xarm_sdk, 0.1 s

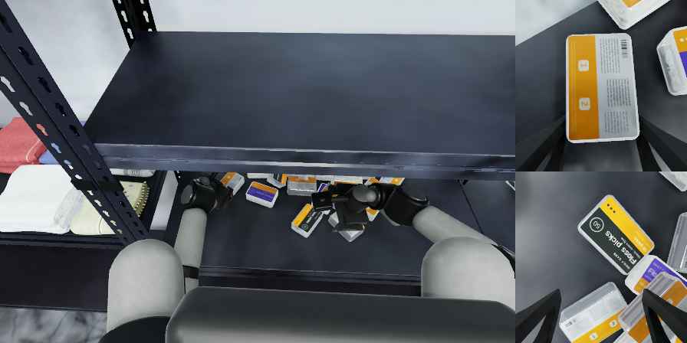R 394 -130 80, 12 35 -93, 97 17 18, 74. L 501 184 18, 50 -30 -81, -53 -85 -1, 58. Camera -33 41 783, 63 4 -78, 5 -100 -1
right.set_servo_cartesian([393.7, -129.7, 80.0, 168.8, -18.5, 103.3])
right.set_gripper_position(702)
left.set_servo_cartesian([500.7, 184.2, 17.9, -179.1, -35.9, -32.5])
left.set_gripper_position(544)

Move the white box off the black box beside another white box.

right.set_servo_cartesian([402.7, -103.6, 78.9, 169.2, -8.1, 116.7])
right.set_gripper_position(707)
left.set_servo_cartesian([499.2, 185.5, 15.0, -179.5, -35.6, -32.2])
left.set_gripper_position(157)
